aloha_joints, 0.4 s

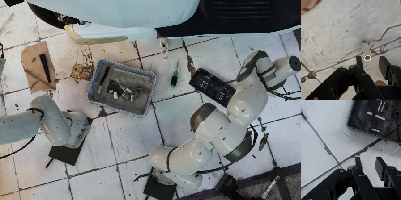R joints -14 25 -14 -106 16 122 -42, 558 -547 136, -4 18 -98, -7 98 18, 30. L joints -37 -24 118 -135 55 151 -61, 108 842 103, -3 24 -97, -99 -13 0, 35. Camera 118 -171 1338, 13 8 -99, 35 -94 -3
[-0.644, -0.416, 2.056, -2.363, 0.951, 2.631, -1.065, 0.40, -0.240, 0.428, -0.242, -1.847, 0.285, 2.130, -0.726, 0.34]

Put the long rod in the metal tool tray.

[-0.752, -0.487, 2.183, -2.325, 1.066, 2.646, -1.149, 0.40, -0.240, 0.428, -0.242, -1.847, 0.285, 2.130, -0.726, 0.35]
